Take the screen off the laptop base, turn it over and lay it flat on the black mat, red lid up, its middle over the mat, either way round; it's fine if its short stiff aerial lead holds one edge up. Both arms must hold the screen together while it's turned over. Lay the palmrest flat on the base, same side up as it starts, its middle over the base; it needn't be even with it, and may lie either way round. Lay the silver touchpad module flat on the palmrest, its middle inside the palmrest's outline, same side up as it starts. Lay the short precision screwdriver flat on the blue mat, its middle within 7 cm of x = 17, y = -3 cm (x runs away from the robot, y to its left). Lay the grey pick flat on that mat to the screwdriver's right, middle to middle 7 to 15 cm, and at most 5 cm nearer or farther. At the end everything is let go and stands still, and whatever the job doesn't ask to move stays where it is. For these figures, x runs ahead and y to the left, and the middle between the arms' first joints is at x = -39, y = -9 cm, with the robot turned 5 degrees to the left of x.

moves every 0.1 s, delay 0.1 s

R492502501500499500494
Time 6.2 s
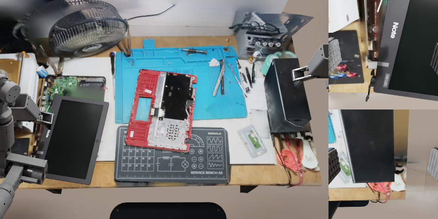C568 R611734360501600503600499497083e630711325 L401761343501600499600499496083e395740306

R484502502500498500494
R467506503500496500500
R453509504500494500500
R446510504499493500500e470500506
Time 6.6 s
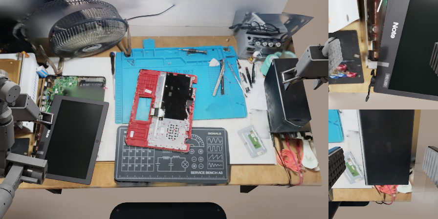C568 R599737361501600502600499502075e623712326 L401761343501600499600499496082e395740306

R443511504499492501500e470498506
R448513500500491500500
R452515496500491500500
R467522482499488500500
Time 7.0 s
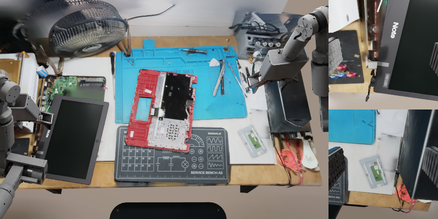C568 R577743362500600502599500514075e612716325 L401761343501600499600499496082e395740306

R480529470499485500500
R493535462499485500500
R500537457499486500500e518530473
R508539459499491500500e525529470
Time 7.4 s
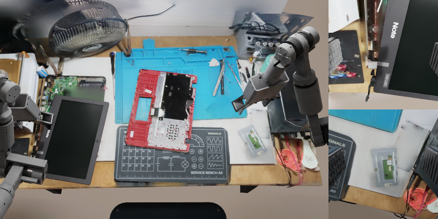C568 R570757347499600501594501535075e612726317 L401761343501600499600499496082e395740306

R513540462499496499500
R515537473
R514533482
R510522491
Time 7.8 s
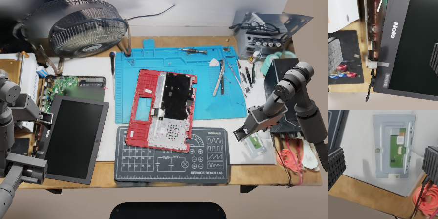C568 R575773334499600500592501538075e620736305 L401761343501600499600499496082e395740306

R506513498e514501494
R503505502e510497500
R503500502
R501499502
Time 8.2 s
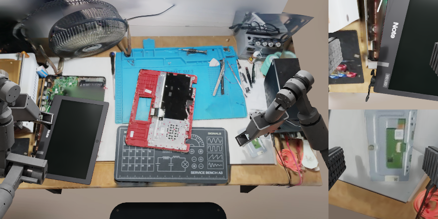C568 R576777333500600500592500538075e624738302 L401761343501600499600499496082e395740306

R501499502
R502498502
R501498503
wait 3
R502504500500500500496
R503508500
R505513500
R506517500
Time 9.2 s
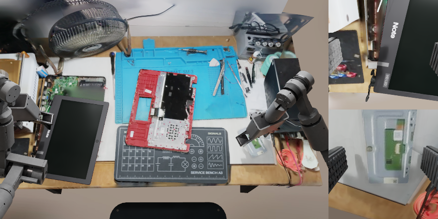C568 R577779334499600500592501538071e625739300 L401761343501600499600499496082e395740306

R505516499
R502513499e512499496
R501509500e511497499
R502506500
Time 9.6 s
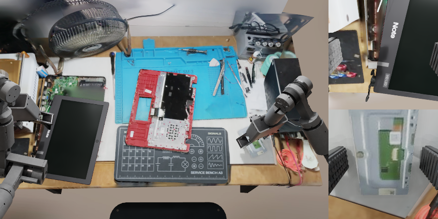C568 R578785334500600500592500538071e628739298 L401761343501600499600499496082e395740306

R500503500
hold
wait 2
R500500500500499501495
R500500500500499501495
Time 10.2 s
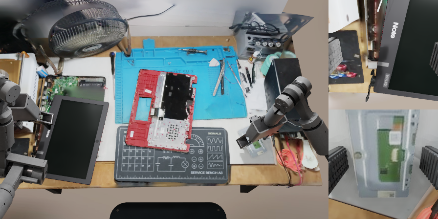C568 R578786334499600500592501539071e629739298 L401761343501600499600499496082e395740306

R500500500500500500495
R499500500500500500495
R499501500500500500495
R500501500500500500495e506495504
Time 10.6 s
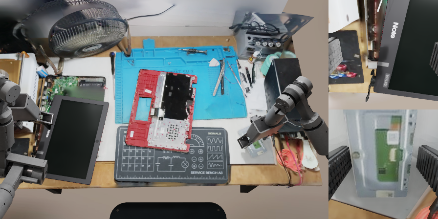C568 R579785334500600500592500538064e630738298 L401761343501600499600499496082e395740306

R500500500500500500495e507495504
R501500501500500500495
R500500500500500501495
R500500500500500500495
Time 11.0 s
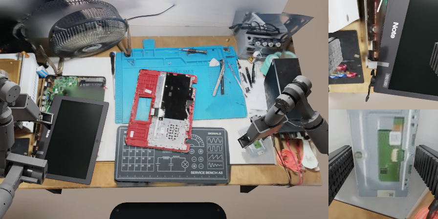C568 R579785334500600500592500538059e631737299 L401761343501600499600499496082e395740306

R500499499500499500495
R500499499500499500495
R500499500500500500495
R500499500500500500508
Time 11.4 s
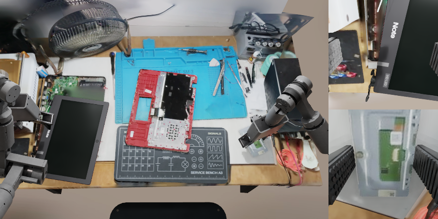C568 R579785334500600500592500538059e631737299 L401761343501600499600499496082e395740306

R499496500 L501501497500499495464
R499492500 L502501493501498490464
R490486502 L502502486502495481471
R481481504500501500500 L503504481502493472491
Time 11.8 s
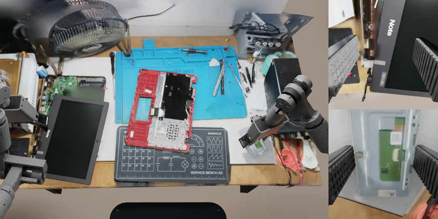C568 R578782334501600499592500538059e628736302 L402761340517599501599483499038e393742302

R463481509500504501500 L503504478502492468507e486516471
R449483512500505501500e455489525 L504504476502492467505e483518464
R442488517501508501500e449487524 L505504470503489470500
R442493523501511500500 L509503467504486472500
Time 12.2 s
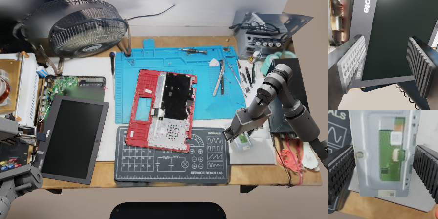C568 R559776339500600500596500529059e612733310 L404763329559580508580440509044e390750285

R442498526500512500500 L518502460506483476500e516526430
R441500528500513501500 L523502454507480479500e469515329
R442500528499514501500 L523504447506479481500
R442500527499514501500 L526508432504477480500e444406247
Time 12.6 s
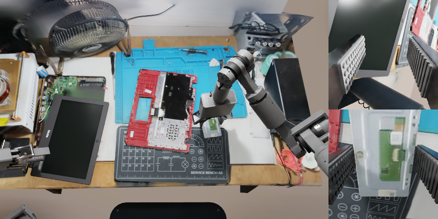C568 R536777351500600499600500509059e589725316 L412762318575557533555418515044e390750242

R442500527500514500500 L529508429505472477500e512401289
R442500527500514500500 L527510431505467476500e573408337
R451502522500512501500 L512515455505465482500e589427400
R461505517500509501500e468462508 L503514487507468487500
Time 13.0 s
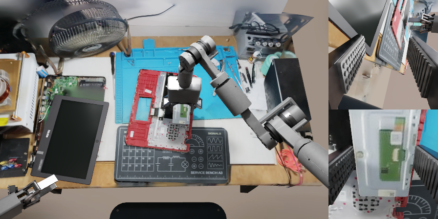C568 R513778364500600501599501488059e570714319 L420764297567530568524405519044e394726184

R478510509499505500500e485475507 L500513501509470490500
R493512505 L498517503508471491500e502466480
R498511501 L501518502506478493500e497487494
R499507499 L501519501504484494500
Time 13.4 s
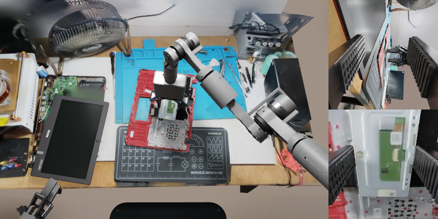C568 R508782366500600499598500482059e563706321 L419769300536512593506401510044e405711172

R500503500 L501514501502492497500
Re506496506 L502511501
Re506496506 L501504501e489502502
Le490500500
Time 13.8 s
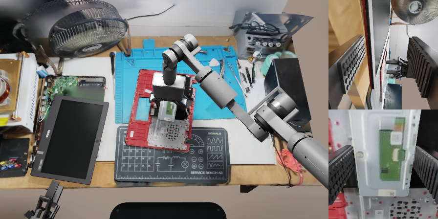C568 R506782366500600500599500483059e563706321 L419773301530508595503400508044e404713173

hold
hold
hold
R500500500500500500519 L500503500
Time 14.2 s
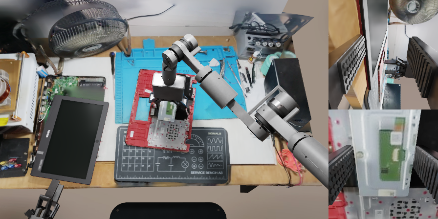C568 R506782366500600500599500483059e564705321 L419772301530508595503400508044e402713173

R500500500500500500519 L501505500500499499500
R500493501500500500516 L502507502
R500485502501500500505 L503508504e491506505
R503479514504500500500 L503505507e487506505
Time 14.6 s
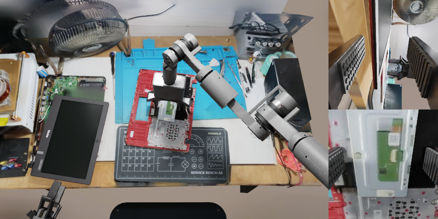C568 R507780366500600500599500483076e564704323 L420775301529509595502400508044e402714174

R506475526506500499500e508480513 L505503508
R511478543510500498500e508476515 L504501511
R515483556514500498500 L504500513
R516494558514501498500 L505500514
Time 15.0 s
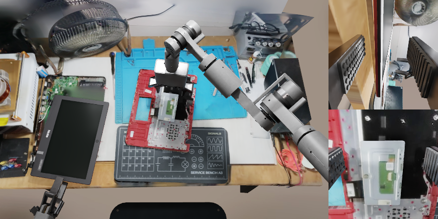C568 R511772383501599514599501483076e566697326 L421777305529509595502400509044e400717176

R516503558514501498500 L504499515
R513511549512500498500 L503499511
R511517539509500498500 L503499507
R506515521505501499500 L501500503
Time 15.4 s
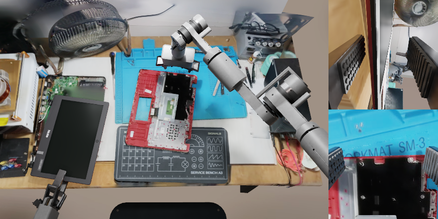C568 R518776405505595532598500482076e566694328 L423777310529509595502400509044e400719178

R502510506
R500505501
hold
hold
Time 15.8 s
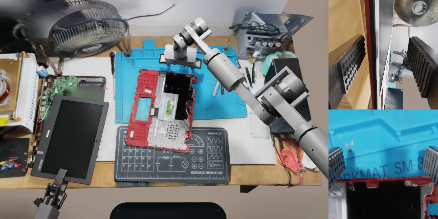C568 R519779407506594533598500482076e565693327 L423777310529509595502400509044e400720178

hold
R498504499500499499500 L500499501500500500460
R497509498 L501499500500500500460
R496514497 L500498500500500500466
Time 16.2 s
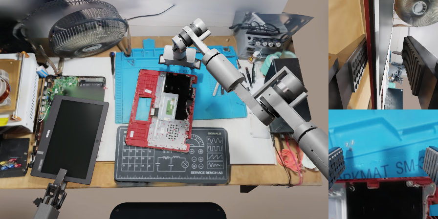C568 R518781406506594533598500482076e564693327 L422778310529510595502401510014e399720178

R496517496500499500500 L500498500500500500486
R497512493 L500497500500500500492
R497505492 L500497500500500500492
R496503485500499500500 L500497500500500500492
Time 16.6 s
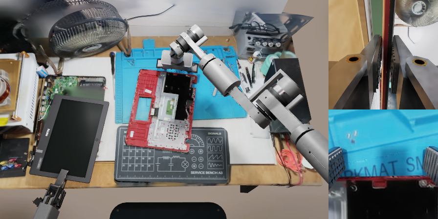C568 R516785405505594534599500484076e563696325 L423776310529509595502400509008e399719178

R493501480500498500500 L500498500
R490502475500497500500 L501498500
R488501470500496500500
R488502467500496500500
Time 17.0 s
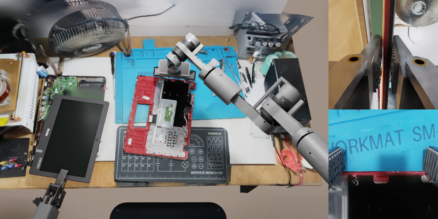C568 R512784395504594535599500487076e568704324 L423776310529510595502400510008e399719177

R488502467500497500500e509511498
R488502467500496500500e507508498
R489500468500496499500
R489501467500496500500
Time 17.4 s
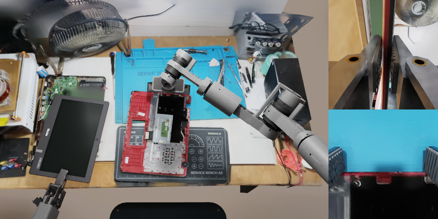C568 R507785381503594535600500492076e571709322 L423776310529510595502400510008e399719177

R488501466500496500500
R490501466500497500500
R490501466500496500500
R492501474500497500500e501500500
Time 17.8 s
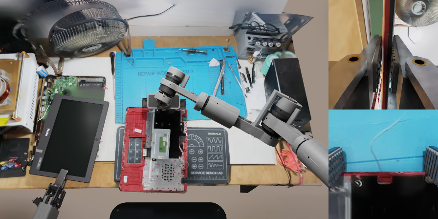C568 R502785367501594535600500497076e571713320 L423776310529510595502400510008e399719177

R494501481500498500500e501496503
R498499492
R499500497
hold
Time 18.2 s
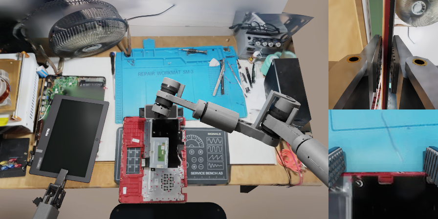C568 R500785362500594535600501499076e572713320 L423776310529510595502400510008e399719177

hold
R500498502 L500496500501500500492
R500496504 L500492499502500500492
R501485506499499500500 L501483498504500500492
R501475506 L502477497505500499493
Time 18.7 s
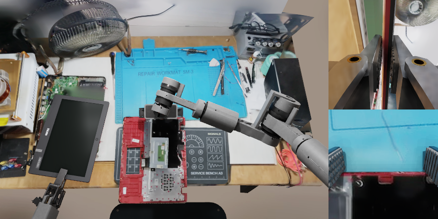C568 R500783362500594533600500500076e573711322 L423773309529508595502400507008e399718177

R504467502494491502500e515479519 L506474497505502499493
R508464494488482503500e527478523 L508474497504505499493
R517465492485473507500 L513475498502509499493
R520468485482466511500 L517477498501512500493
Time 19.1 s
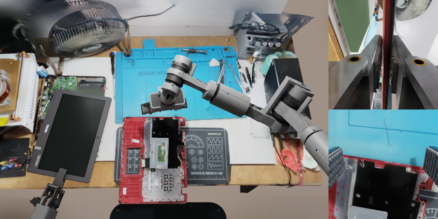C568 R502770359490598520598505521076e579705327 L426763308534502594500400502008e397715175

R525471485485465514500 L520476498501514501493
R523471484488466518500 L520476499500515501493
R523473483493467522500 L521475499500516500493
R523473483497468525500 L522475499501516500493
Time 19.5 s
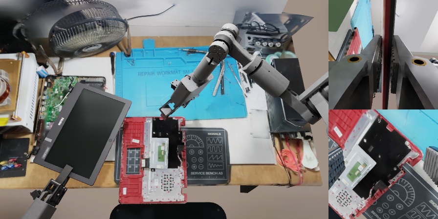C568 R511755350461591485562538569076e603706330 L434752308554502584500400502008e376712180

R524475483502471527500 L523475499501517500493
R523475483505474529500e542528480 L524475499500517500493
R523478482510476530500e540534473 L525475500501518501493e448500539
R522478482514478532500 L525475501501519501493
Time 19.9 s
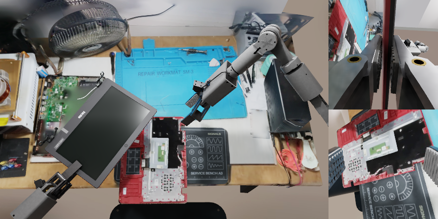C568 R520744342436570469507546589076e621716322 L444742308573502568500400502008e354710194

R523480481519482532500 L525476502501518500493
R522481482522485531500 L526477501501519500493
R523484481526487530500 L525479502502519500493
R522484481529490530500 L525481502502519501493
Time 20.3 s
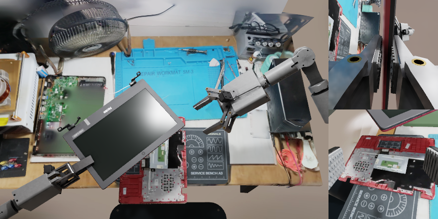C568 R528734334416545470469505595076e634730306 L455733308589501546500400502008e335710221

R522486480532493528500 L526483504501520501493e475497581
R522488481534495526500e504534445 L527484504501521501493
R521490482536497523500e497532445 L528486505502520500493
R519491482537499522500 L527489506502520500493
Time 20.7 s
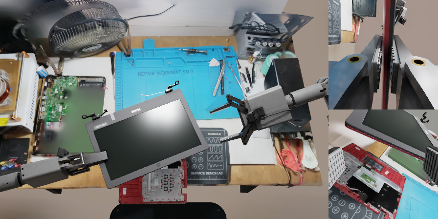C568 R537728326405523480470444577076e639743284 L466727310598502518501400503008e328709253

R520493482538500519500 L526491507502519500493
R520495483538502517500 L525492508502518500493e521516557
R518496484537503515500 L518495506501513500493e520516537
R517497484536503513500e474516462 L513496505501508499493
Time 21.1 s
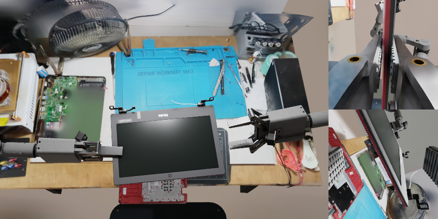C568 R545725319401507489491405529076e634751265 L475725312600502493502400501008e333713275

R513498489526503509500e472513475 L506498502501504500493
R508498495516503506500 L502498502
R503500497508501503500
R501500499e493502499
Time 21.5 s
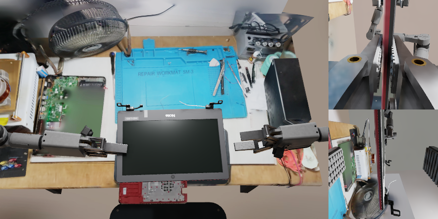C568 R549724316400500493500400501076e627755257 L477724313599502490502400500008e335714280

Re495501501
hold
hold
hold
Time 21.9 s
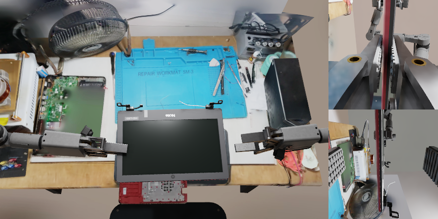C568 R549724315400500493500400501076e626755256 L477724313599502490502400500008e335714280

R496502500500500500460
R492503501500500500460
R486503501501501500461
R481503500501501500481e470506501
